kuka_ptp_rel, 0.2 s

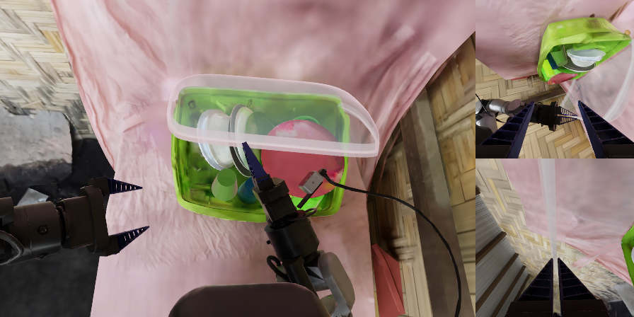R joints 5 -24 21 -139 27 7 32, 402 -70 376, 86 38 34, 38 -3 -93, 10. L joints -3 55 23 -135 103 75 -39, 305 141 288, 31 -75 -58, 94 18 28, 79. Camera 149 14 945, 37 -11 -92, -4 -99 10

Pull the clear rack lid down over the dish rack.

R: PTP_REL {A1 7.80, A2 3.95, A3 1.70, A4 0.03, A5 2.82, A6 -5.40, A7 -2.20}
R: GRIP(9.2)
L: GRIP(79.7)
